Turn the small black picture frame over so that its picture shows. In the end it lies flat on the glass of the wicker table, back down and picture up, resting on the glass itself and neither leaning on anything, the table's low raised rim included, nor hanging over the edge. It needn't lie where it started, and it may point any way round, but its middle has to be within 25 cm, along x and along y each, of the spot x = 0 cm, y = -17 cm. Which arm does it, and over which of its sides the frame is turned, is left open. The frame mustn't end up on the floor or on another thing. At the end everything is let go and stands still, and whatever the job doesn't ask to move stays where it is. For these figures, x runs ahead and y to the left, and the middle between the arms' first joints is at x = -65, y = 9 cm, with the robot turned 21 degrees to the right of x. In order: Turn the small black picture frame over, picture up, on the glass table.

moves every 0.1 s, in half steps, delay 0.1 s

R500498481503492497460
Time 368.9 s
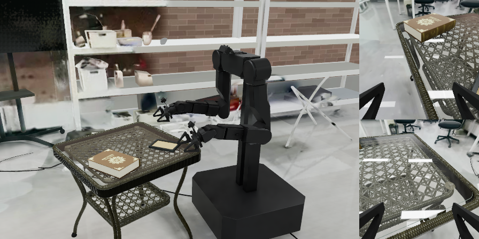C520 R460681753412538471468499595099e571677801 L502680641413538468466500594099e618677673

R498494463506484494460
R497488437509474493460
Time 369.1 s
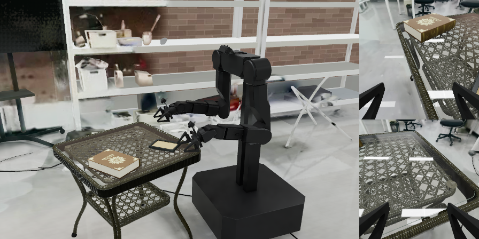C520 R462682751414541469465499594074e570677801 L502680641413538468466500594099e618677673

R491478429510470491474
R488482457508482496490
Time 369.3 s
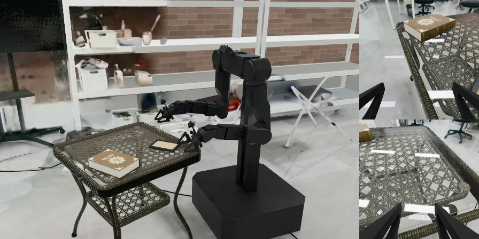C520 R462681744420546462456498590044e567677801 L502680641413538468466500594099e618677673

R490488456507480498500
R498504442512472490500
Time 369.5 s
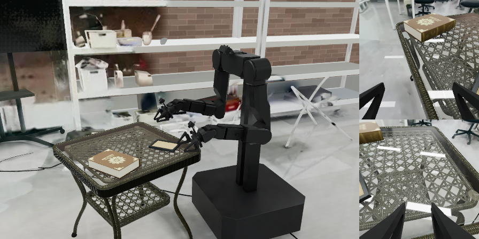C520 R462680739423547457450497586037e562677800 L502680641413538468466500594099e618677673

R490498456508482494500
R486498455508482494500
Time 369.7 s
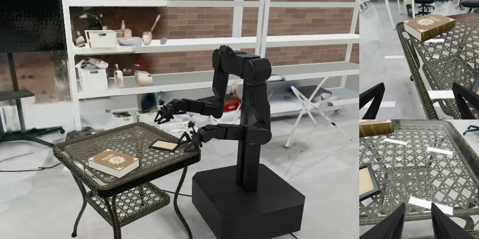C520 R463680733429552452442496581037e558676800 L502680641413538468466500594099e618677673

R497514444513474488500
R490508456507482492500
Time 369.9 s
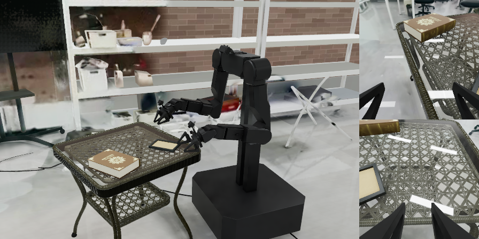C520 R463680728434555449436495577037e554676799 L502680641413538468466500594099e618677673

R485506459508482494500
R496522446513474488500
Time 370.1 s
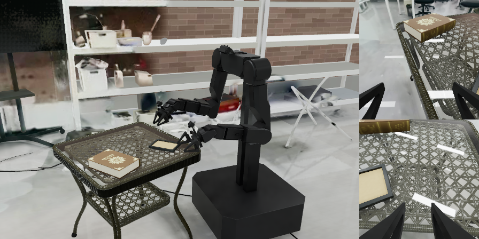C520 R463680723439558445431495572037e549675797 L502680641413538468466500594099e618677673

R490516458509482493500
R487512459508482494500
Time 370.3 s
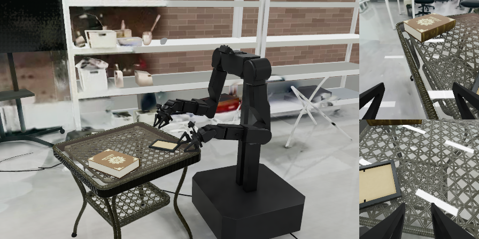C520 R464682717447562442424496565037e545674796 L502680641413538468466500594099e618677673

R498528446513476488500
R492522457510482491500
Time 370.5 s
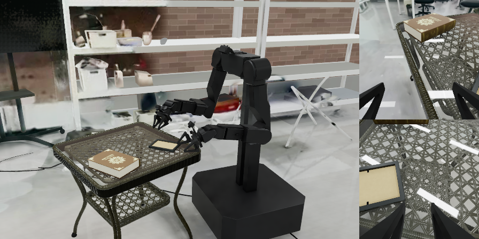C520 R464684713453565441420496560037e541673795 L502680641413538468466500594099e618677673

R488514464506486494500
R499522461508482490500
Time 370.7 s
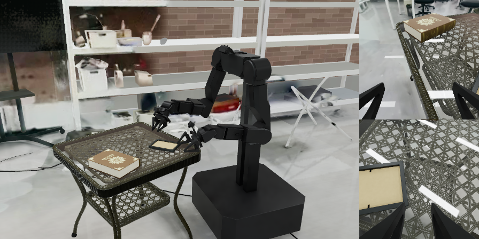C520 R463685709457568440416496555037e536671793 L502680641413538468466500594099e618677673

R496522458508484490500
R493512461505488493500
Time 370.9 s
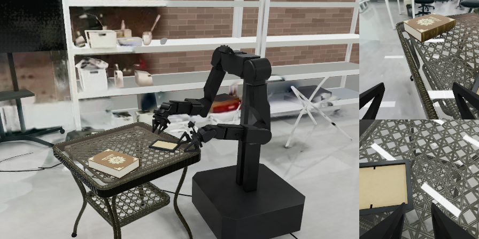C520 R464688706463571440413497549037e533670791 L502680641413538468466500594099e618677673

R499510472502492494500
R499510478503494497500
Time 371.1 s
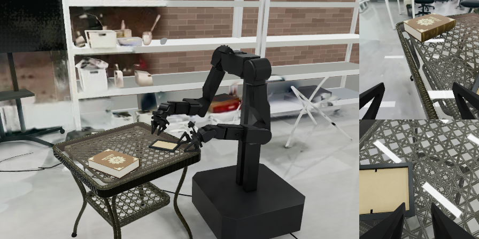C520 R463689703467572439411498546037e531669789 L502680641413538468466500594099e618677673

R499510480503492497500
R495506477503492497500
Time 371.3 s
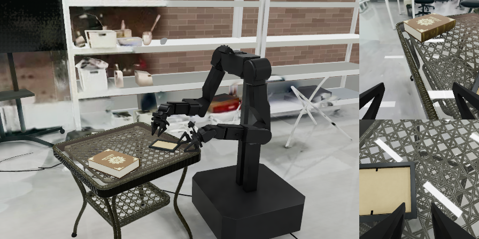C520 R464690702469573439410498544037e530669789 L502680641413538468466500594099e618677673

R495504479501494496500
R497504478501494496500
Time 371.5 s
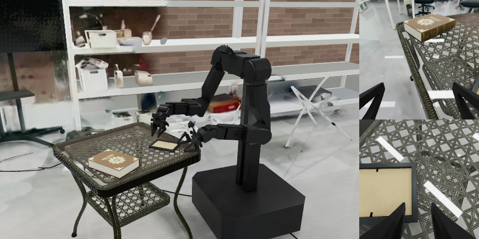C520 R463691700471574439409499542037e528668788 L502680641413538468466500594099e618677673

R499506478503494497500
R499504480501494496500
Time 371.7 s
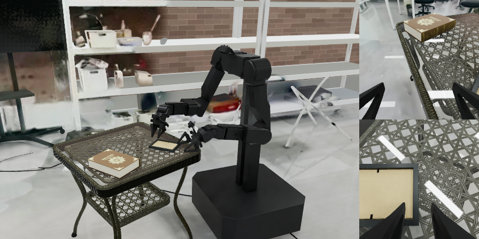C520 R464692699472575439409499541037e527668787 L502680641413538468466500594099e618677673

R498500487
R496498494
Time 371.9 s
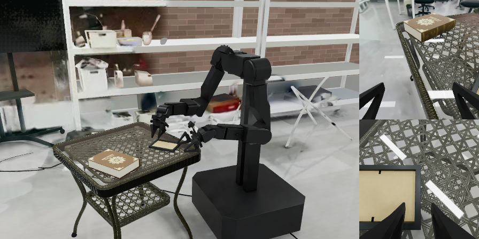C520 R464692698474575439408500539037e526667786 L502680641413538468466500594099e618677673

R496498494
R496498494
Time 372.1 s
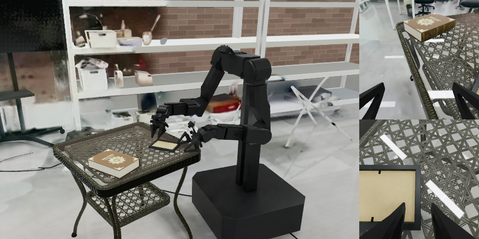C520 R464692698474575439408500539037e526667786 L502680641413538468466500594099e618677673

R496498494
R498496493
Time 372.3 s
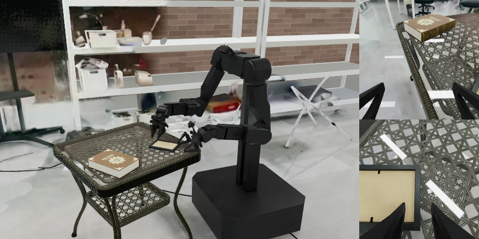C520 R463692698475575439408500539037e526667786 L502680641413538468466500594099e618677673

R499498496
hold
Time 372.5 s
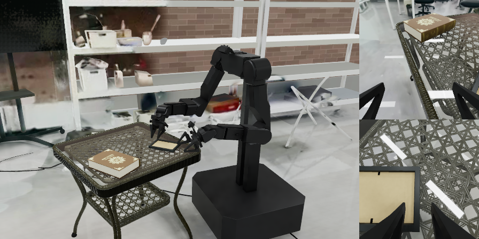C520 R463692697475575439408500539037e525667785 L502680641413538468466500594099e618677673

hold
hold
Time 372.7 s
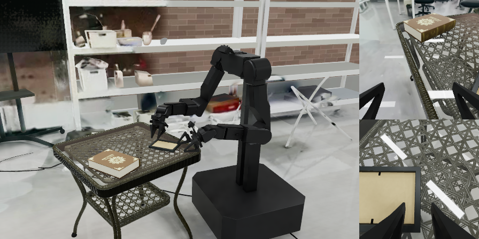C520 R463692697475575439408500539037e525667785 L502680641413538468466500594099e618677673

hold
R497506486
R494510475
R496514471502502501500
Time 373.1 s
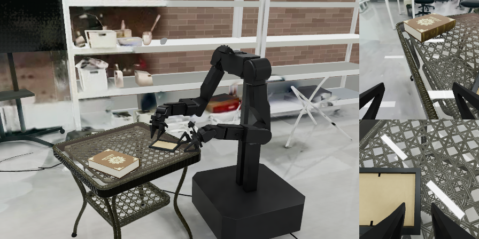C520 R463692696475575439408501538037e525666784 L502680641413538468466500594099e618677673

R498510482
R500516494
